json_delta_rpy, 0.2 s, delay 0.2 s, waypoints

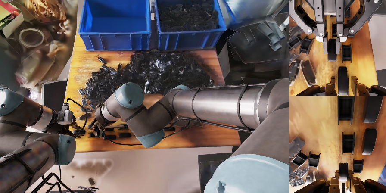R 312 250 33, 0 53 -85, -100 0 1, 18. L 289 319 17, 0 -34 -94, -100 0 0, 33. Camera 69 66 753, 46 -3 -89, -3 -100 2

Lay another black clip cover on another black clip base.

{"right": {"position": {"x": -12.2, "y": 1.5, "z": 1.2}, "rotation": {"roll": 0.3, "pitch": -0.1, "yaw": 0.6}, "grip": 0.00}, "left": {"position": {"x": 0.1, "y": 0.1, "z": 0.2}, "rotation": {"roll": 0.9, "pitch": 0.0, "yaw": 0.0}, "grip": 0.39}}
